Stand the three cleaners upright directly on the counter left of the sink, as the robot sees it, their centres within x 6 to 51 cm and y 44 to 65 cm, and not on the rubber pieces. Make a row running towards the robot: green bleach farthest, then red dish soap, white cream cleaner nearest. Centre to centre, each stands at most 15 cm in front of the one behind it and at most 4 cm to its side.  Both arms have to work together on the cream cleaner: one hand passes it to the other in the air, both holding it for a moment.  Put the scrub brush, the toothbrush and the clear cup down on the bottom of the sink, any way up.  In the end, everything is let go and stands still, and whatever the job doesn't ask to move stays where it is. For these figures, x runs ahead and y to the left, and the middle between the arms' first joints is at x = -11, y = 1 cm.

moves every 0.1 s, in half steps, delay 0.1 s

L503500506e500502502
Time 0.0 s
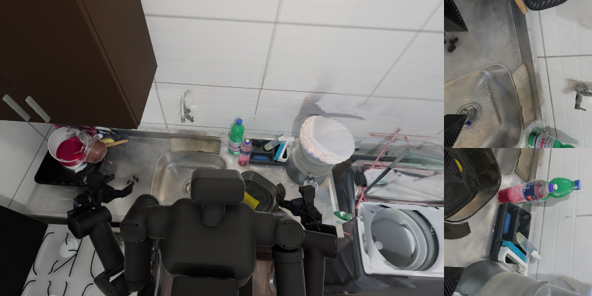C559 R582773355482558580598503520103e566731224 L392775366536558573591496458103e421756256

L513502522503500495500e499506510
L529502547509500493500e501512520
L545502566511500488500e502518530
L562500584512500484500e501522540
L578496600514502482500e501526548
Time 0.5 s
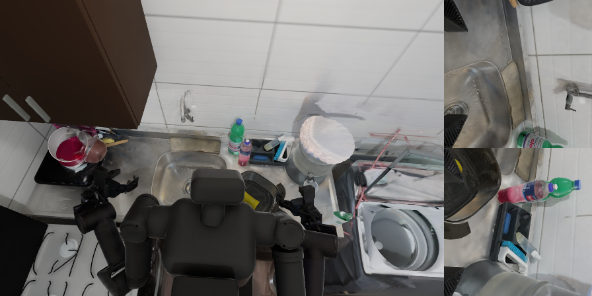C559 R582773355482558580598503520103e566731224 L398776376538552576591493459103e422758260

L596494610513504480500e502526558
L613490616513504478500e503528564
L631484617511504478500e506526570
L648482611507508479500e506524576
L666476602505510481500e505522582
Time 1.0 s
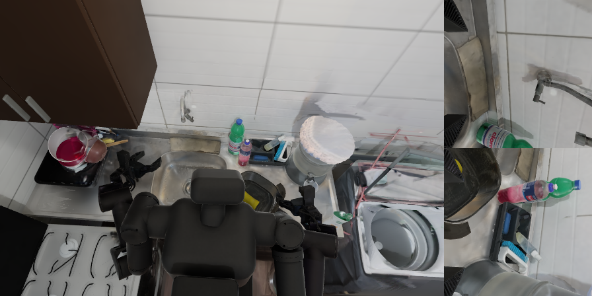C559 R582773355482558580598503520103e566731224 L425775404547536580588480457103e422764275

L676476593502512486500e507516584
L688476575499516490500e508512586
L691476556497516494500e508508586
L690480534496518499500e509504582
L685488513495520505500e509498580
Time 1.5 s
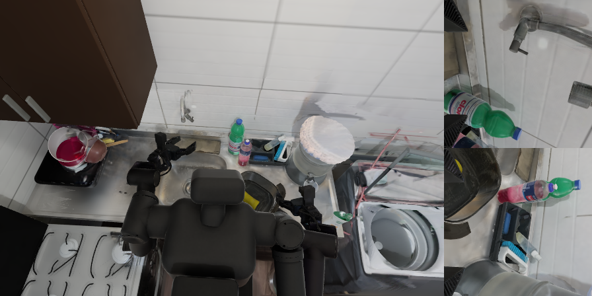C559 R582773355482558580598503520103e566731224 L470771423558533575581471450103e424768295

L673496496495518511500e508494576
L659504480496518517500e508492572
L641512468497518521500e507488568
L620516461499518524500e507486564
L599522458502516526500e506486558
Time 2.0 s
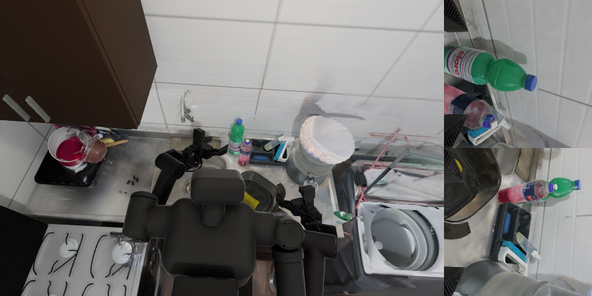C559 R582773355482558580598503520103e566731224 L509774419562545564577478440103e427766313

L577526459504514526500e503484550
L559528462503512524500e502486544
L542526466503510522500e503486538
L528520472503508520500e502488530
L518516481504506516500e501490522
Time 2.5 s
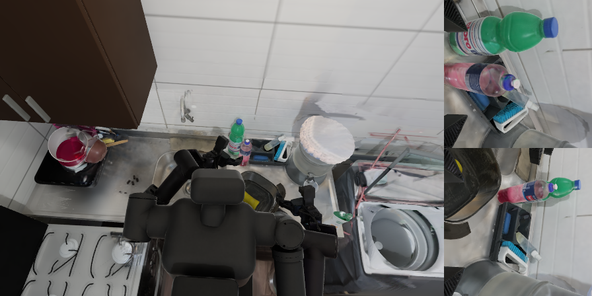C559 R582773355482558580598503520103e566731224 L525781409558557559574495433103e428763323

L511508490503504508500e500494512
L502504498e499498504
hold
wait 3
L505506507e505500505
L521522523498498500500e516496514
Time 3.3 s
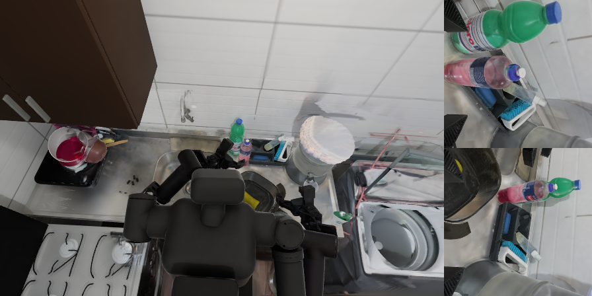C559 R582773355482558580598503520103e566731224 L527783407556559558572500431103e428762326

L542538541e532494524
L553550551e538490529
L553552549e539488531
L544544540502502500500e534488526
L528528526e523492517
